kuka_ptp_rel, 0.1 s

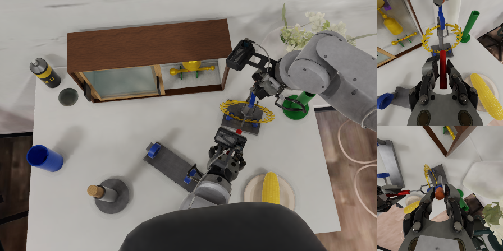R joints 22 -41 -17 -91 6 -7 63, 500 -194 218, 23 26 -94, 76 -65 0, 23. L joints 79 -92 -35 -111 99 23 -51, 372 -127 161, 77 -44 -47, -50 -87 0, 16. Camera 188 12 975, 28 -3 -96, -9 -100 0

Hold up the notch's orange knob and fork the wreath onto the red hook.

R: PTP_REL {A1 0.42, A2 0.12, A3 0.16, A4 -0.02, A5 0.32, A6 -0.13, A7 0.52}
R: GRIP(0.0)
L: GRIP(0.0)
